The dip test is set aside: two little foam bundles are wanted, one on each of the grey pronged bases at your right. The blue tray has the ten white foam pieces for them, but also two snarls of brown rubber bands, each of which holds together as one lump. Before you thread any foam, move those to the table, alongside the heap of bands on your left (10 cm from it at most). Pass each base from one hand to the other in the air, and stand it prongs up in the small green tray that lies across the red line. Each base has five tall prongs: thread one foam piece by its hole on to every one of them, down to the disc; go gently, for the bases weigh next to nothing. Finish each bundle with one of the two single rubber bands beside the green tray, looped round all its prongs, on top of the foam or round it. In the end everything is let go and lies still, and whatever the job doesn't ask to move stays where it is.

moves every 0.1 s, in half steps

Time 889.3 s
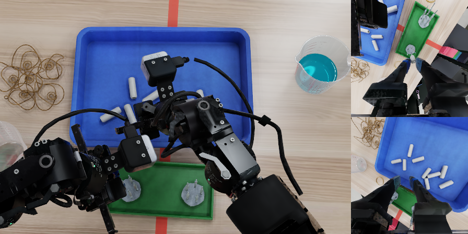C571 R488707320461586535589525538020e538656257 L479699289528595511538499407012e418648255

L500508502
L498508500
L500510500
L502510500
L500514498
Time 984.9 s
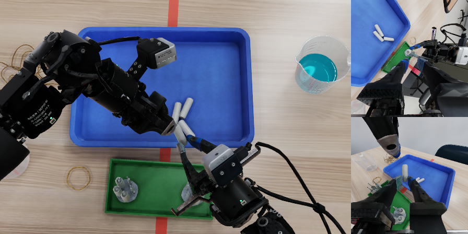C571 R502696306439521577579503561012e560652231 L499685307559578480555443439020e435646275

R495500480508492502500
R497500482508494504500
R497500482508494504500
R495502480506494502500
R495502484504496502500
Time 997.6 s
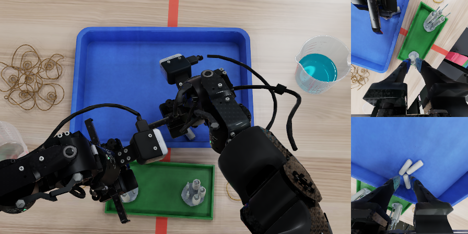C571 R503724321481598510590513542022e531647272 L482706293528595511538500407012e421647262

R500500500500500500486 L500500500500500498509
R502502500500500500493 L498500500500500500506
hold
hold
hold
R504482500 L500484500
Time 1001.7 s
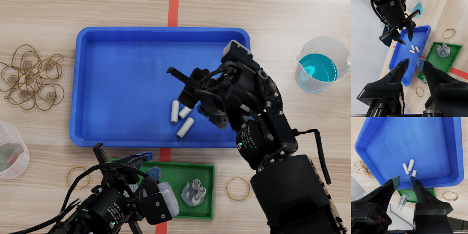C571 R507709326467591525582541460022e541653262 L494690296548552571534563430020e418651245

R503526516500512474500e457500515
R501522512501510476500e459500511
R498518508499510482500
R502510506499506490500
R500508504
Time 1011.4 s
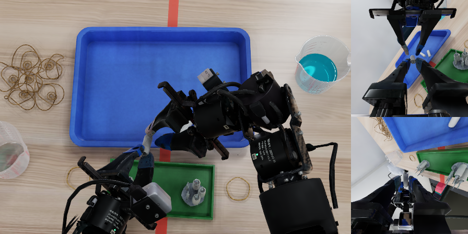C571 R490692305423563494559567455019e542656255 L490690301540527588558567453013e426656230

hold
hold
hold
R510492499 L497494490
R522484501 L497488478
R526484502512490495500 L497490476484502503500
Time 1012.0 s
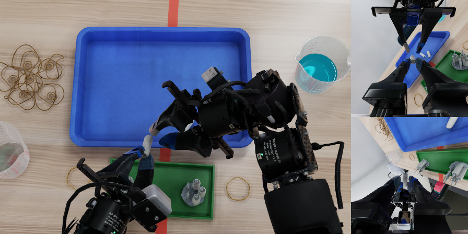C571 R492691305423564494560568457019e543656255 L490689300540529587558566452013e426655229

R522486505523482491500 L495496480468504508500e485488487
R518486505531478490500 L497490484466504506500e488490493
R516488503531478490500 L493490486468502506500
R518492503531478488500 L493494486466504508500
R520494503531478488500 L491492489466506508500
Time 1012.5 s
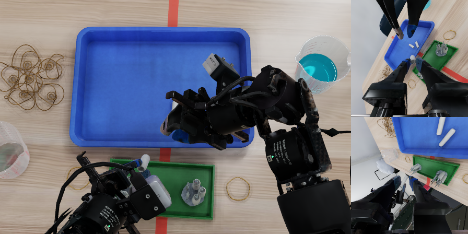C571 R497688305429571497570570487019e548655254 L489690294540559570550550430013e423654229

R520496503531478488500 L490488495470504508500
R520496503531480488500 L490492495471504510500
R520498501529480490500e532486494 L492494493469504510500
R522500501529478490500e536484494 L492494494468504508500
R522502501529478488500 L494496496468504506500
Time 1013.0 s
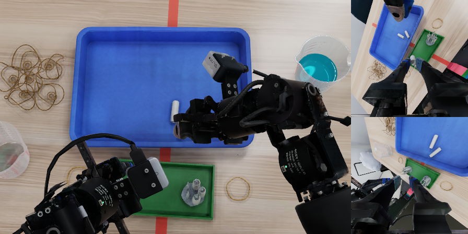C571 R502688306436577505576562520019e555652253 L486690290536582545543529414013e424655236

R518498505531478488500 L492498496468504508500
R520500505531478488500 L492502498469504510500
R520502501529478490500 L492508498469502510500
R520504499529480490500 L494512500469502510500
R520504501529480490500 L496514500467504510500
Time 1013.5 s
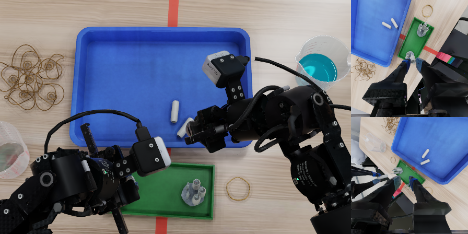C571 R507688307441580515574545549019e559650250 L485692288530594516538504407013e429658245

R520504499529478490500e527484486 L496524504480502505500e496492540
R518504499527480490500e525484488 L496532508e483488521
R512504497515486491500 L492528498
R510504497518486493500 L494514496
R516504501528480492500 L498504500
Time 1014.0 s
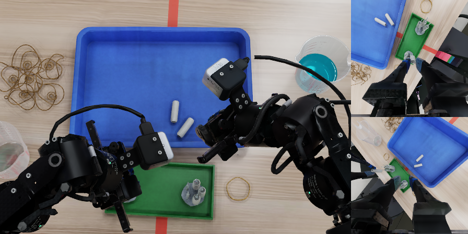C571 R511688308444579524568527569019e564648247 L485696289530595510536499407013e428656250

R514504497516488493500 L496504500e483486519
R510504497514490493500 L496504500e479482523
R510502501522484493500 L494504500
R512506497518486493500
R512506497518486493500
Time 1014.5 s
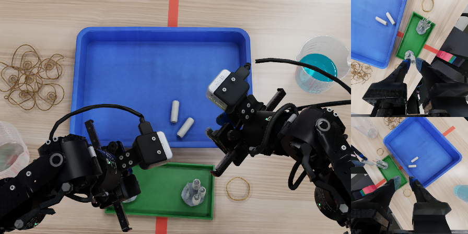C571 R514689309446578531560510579019e567646244 L484696289529595511537500407013e426655253

R512506497520484493500 Le483482521
R512506497518486495500 Le482480525
R506504496508492498500 L494500504
R502502496e510490503
Re508490506
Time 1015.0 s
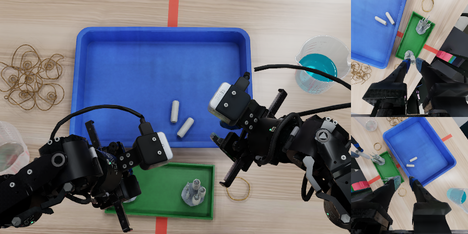C571 R516690308446577534554501584019e569645242 L485696289529595511537500407013e424653255

R500496504
R500496504
R500496502
hold
hold
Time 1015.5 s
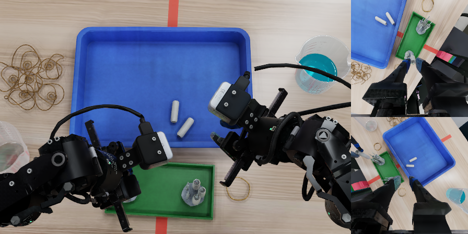C571 R516690308446577534554501584019e569644242 L485696289529595511537500407013e424652255

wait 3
L496500500
L494502502
L496504502
L498508500
L500506500e493492508
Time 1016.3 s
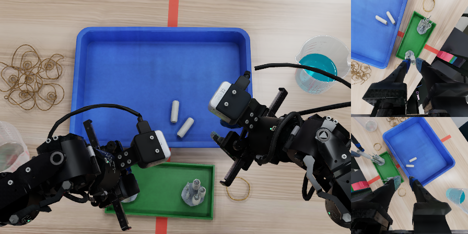C571 R516690308446577534554501584019e569644242 L484697289529595511537499407013e423652255

L498504498e493492510
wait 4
L502500500
L504500500
L504502500
L502506500
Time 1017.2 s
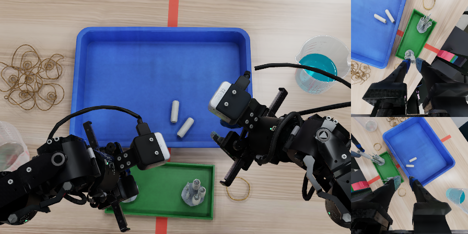C571 R516690308446577534554501584019e569644242 L484698289528595511537499407013e422651257

L500508500
L500508498e495492510
L500508498e493490512
L496508502
L498510500
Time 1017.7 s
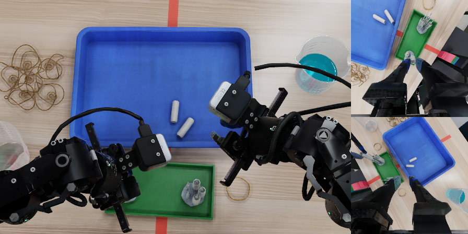C571 R516690308446577534554501584019e569644242 L484699289529595511537500407013e421650258

L498510500
L500510498
L500512496
L500514498
L500516496
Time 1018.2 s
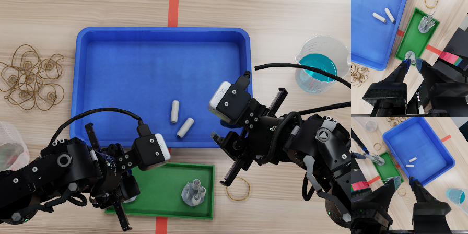C571 R516690308446577534554501584019e569644242 L484701290529595512538500407013e421650258

L500518496
L502518496
L502518496
L502516496
L500510496
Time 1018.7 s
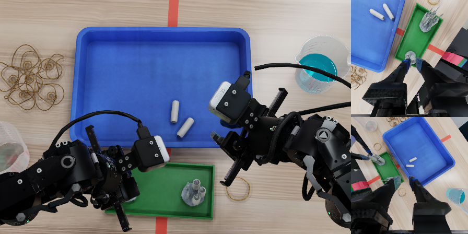C571 R516690308446577534554501584019e569644242 L483705290529595512538500408013e422650257

L500506496
L502504496
L502504496
L502502496
L502502496
L502502496
hold
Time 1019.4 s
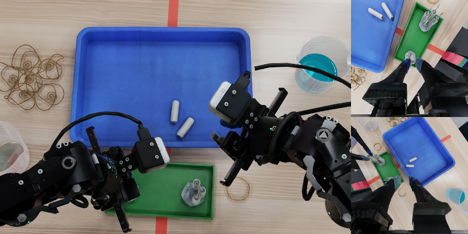C571 R516690308446577534554501584019e569644242 L483706290528595511538500407013e422651257

hold
hold
hold
L500500500500500500514
L500500500500500500508
hold
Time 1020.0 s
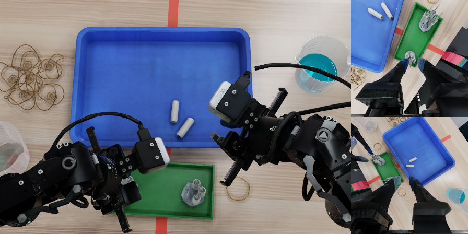C571 R516690308446577534554501584019e569644242 L483706290528595511538500407022e422651257

hold
hold
hold
hold
L500484500
L500468500
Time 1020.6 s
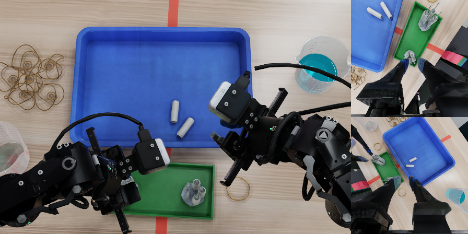C571 R516690308446577534554501584019e569644242 L484705289528595510537499407021e422651257

L509456513500484496500
L514454533500466492500
L521470547500462492500
Re508488507 L527486550497464490500
Re510486507 L525500553497462490500
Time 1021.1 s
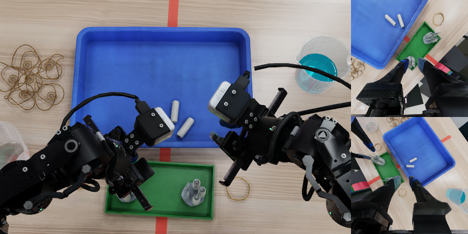C571 R516690308446577534554501584019e570643243 L488699297530594516561494421021e427653259

L521508553498460492500
L523512551496460492500e533508520
L521516553496460492500e535506520
L519518553498462492500
L521522547496462492500
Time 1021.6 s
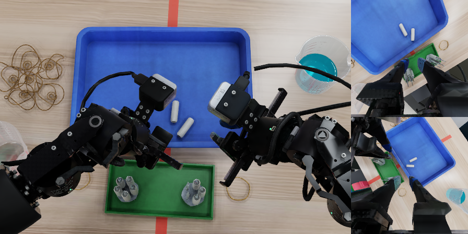C571 R516690308446577534554501584019e570642244 L494703308529593522583487446021e436655263

R510488497486498501500 L519524547496460492500
R517476491472496500500e516472529 L521526547496460492500
R519468491470496496500e514470535 L519530543496460492500
R511470487472494496500 L514532539496462492500
R502482492484496499500 L507520524498476496500
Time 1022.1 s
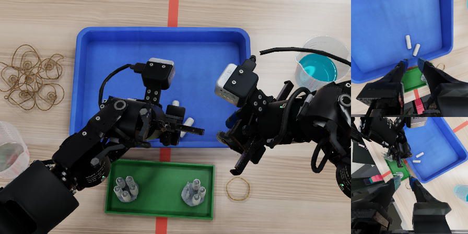C571 R518683305444582515551520584019e572638250 L499711318527592529595480475021e448657264

R492492496486498499500 L505518518498480496500
R483498491480496499500 L505520520498478496500
R480494495482496501500 L505522516496478496500
R486496497486498499500 L505516514498482496500
R488500497488498499500 L503512510500490498500
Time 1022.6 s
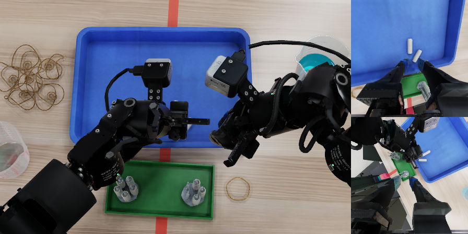C571 R514682303444583502549531581019e569638255 L500716321525592531597477490021e454658264

R486502497488498501500 L500510508
R486502497486498501500 L500510508
R486502497486498499500 L502508508
R484502497488498499500 L500508508
R488502499492498500500 L500504506
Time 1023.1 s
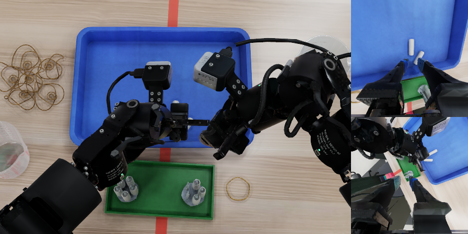C571 R511682303444582492547540579019e566639259 L500719321524592531597478491021e455657264

R496502500 L500498506
Re502492506 L502496506
L500496506
L500496506
L500496506
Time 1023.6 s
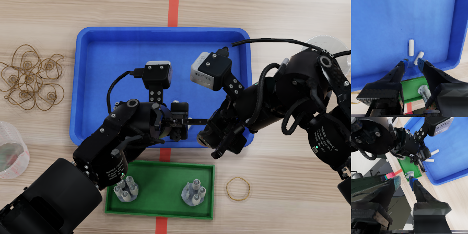C571 R510682302444582490547541578019e566638260 L500719322524592531597477492021e456657264

L500498504
hold
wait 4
L500502506
L499504510
L497506514
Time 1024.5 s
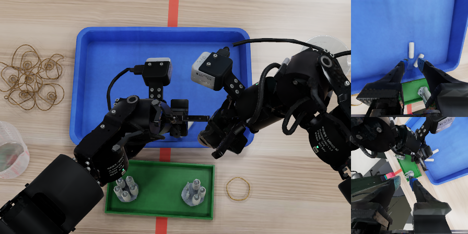C571 R511682302444583490547541578019e566638260 L500720324525592532597477491021e456656265

L499508512
L499506510
L500510504
L500514502
L500516500e501492512
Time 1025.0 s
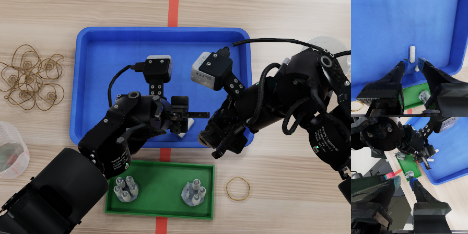C571 R510682302444583490547541578019e566638260 L501722325525591532597476492021e459655267

L500514502e501490514
L494512504
L494508500
L498504496
L498504496
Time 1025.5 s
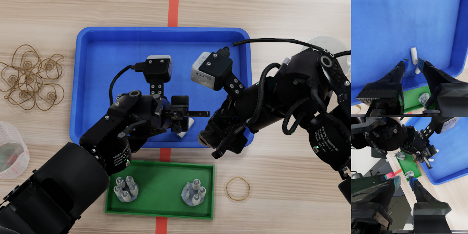C571 R510682302444583490547541578019e566638260 L501723326525591532597476492021e459654269

L498502498
L498502498
L498502498
hold
L504502496
L510504493
L510502493
L504502496
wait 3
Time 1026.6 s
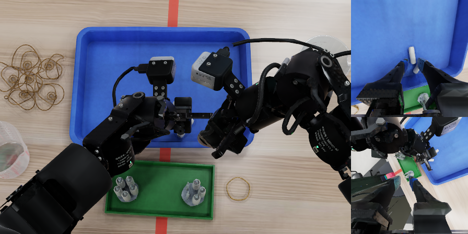C571 R510682302444583490547541578019e566638260 L502723326525591532597476492021e460654269

R500500500500500500505 L500502498500498500488
R500500500500500500505 L502500498500498500488
R500500500 L502500498500500500494
hold
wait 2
L498480496498500500504
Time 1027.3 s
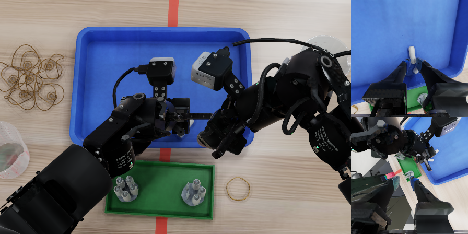C571 R510682302444583490547541578023e566638260 L503723325525592531597476493013e458654268

L494462492
L478448499518506499500
L462448498532512500500
L449458487534516502500
L445462489534516500500
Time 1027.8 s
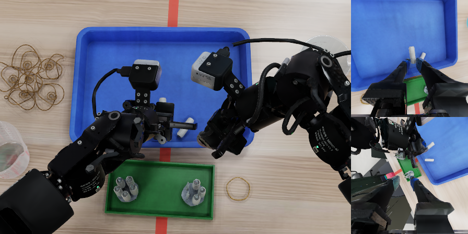C571 R510682302444583490547541578023e566638261 L494713323527585546596479481013e444658260

R471502510 L447470491530514500500
R443506520 L453478491526512500500
R433504518 L463480492524510501500
R462512508 L453480489526510502500
R484520499 L443474487532514502500
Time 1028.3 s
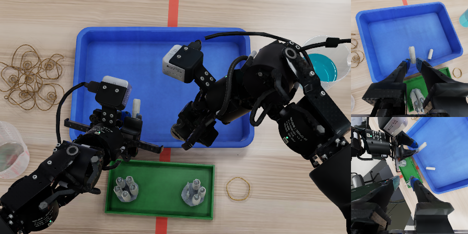C571 R501684306444583491547540578023e560640265 L482707320532571562593487467013e429657250

R494514496 L437474480532514502500
R494508492 L440474476532514502500
R496504496 L468470464534514502500e461476446
R496504496 L489468453532514504500e473480448
R496502496 L527472452530516500500
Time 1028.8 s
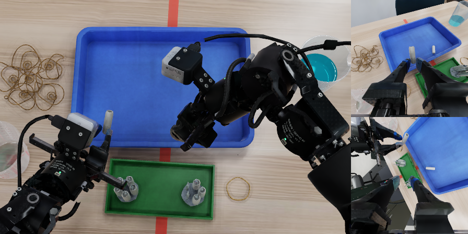C571 R501685306444583491547540578023e560641265 L473700312539551577589502454013e419652238

R498502496 L548476463532514500500
R498502496 L560484468532514500500
L568490470530514500500
L559496476528512502500
L551498483524510501500
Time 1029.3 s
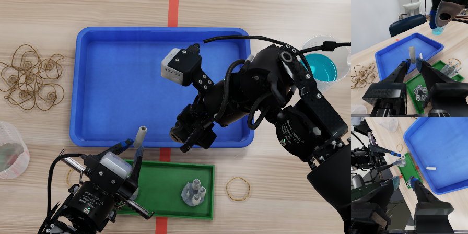C571 R500685305444583491547541578023e559641265 L488696305549528583582518446013e423655234

L539500488518508501500
L522500495510504501500
L518496499510504501500
L520494501512504501500
L522496499510504499500e522510493
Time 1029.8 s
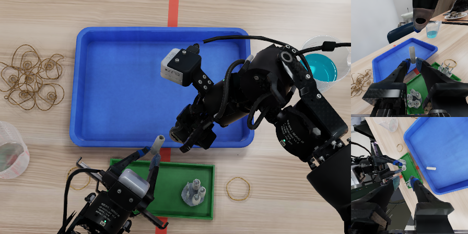C571 R500685305444583491547541578023e559641265 L493696302552520583579524444013e427657234

L516498501508504500500e519508491
L512498501508502500500
L512500499508502502500
L516500497506502500500
L512498499506502500500
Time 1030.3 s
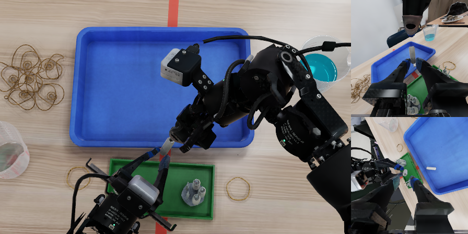C571 R500685305444583491547541578023e559641265 L498695301555514583578528444013e431659233

L508498500
hold
L502498504
L502498504
L500498504
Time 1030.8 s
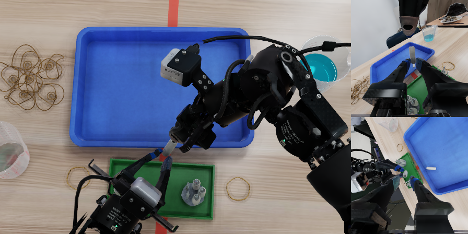C571 R500685305444583491547541578023e559641265 L498695301555513582578528444013e432659233

hold
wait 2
R496510496500502500500
R494516492498502502500
R491518489498500504500
R494514492
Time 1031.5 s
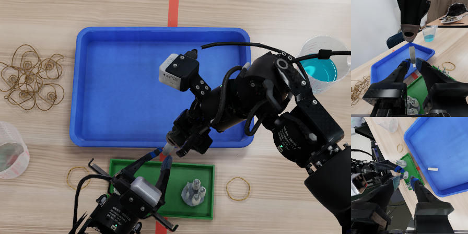C571 R499688304443582491548542577023e559642264 L498695301555513582577529444013e432659233

R496514492
R496514494
R496516496
R496514496
R498508496
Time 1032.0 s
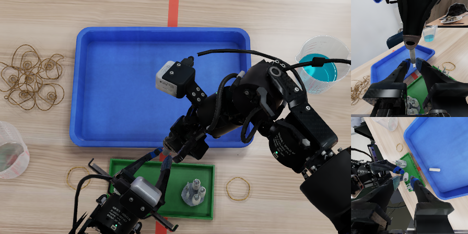C571 R498691303443582491548542577023e558644263 L498695301555513582577529444013e432659233

R500504498
hold
hold
R502502500500500502485
R502502500500500502485
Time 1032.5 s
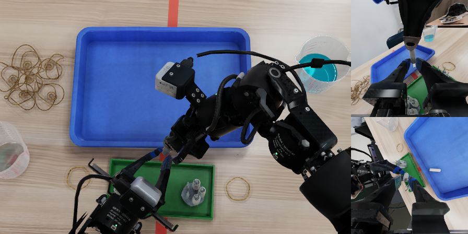C571 R498691303443582491547542578014e558644263 L498695301555513582577529444013e432659233

R502502500498502500492
hold
hold
hold
R500498498500500500505
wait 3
L500500500500500500514
